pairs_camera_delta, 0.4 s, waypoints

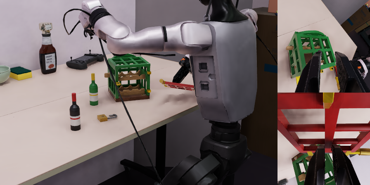R 128 -34 1333, -62 79 4, -21 -11 -97, 10. L -86 -193 1266, 33 12 93, 83 -51 -23, 19. Camera 466, 0 -95 -32

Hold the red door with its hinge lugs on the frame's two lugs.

R: position x=-11 y=-6 z=-17 rotation rx=-18.9 ry=+1.6 rz=+8.5 grip=-10 | L: position x=+7 y=+3 z=+0 rotation rx=+0.0 ry=+1.7 rz=+3.1 grip=-1
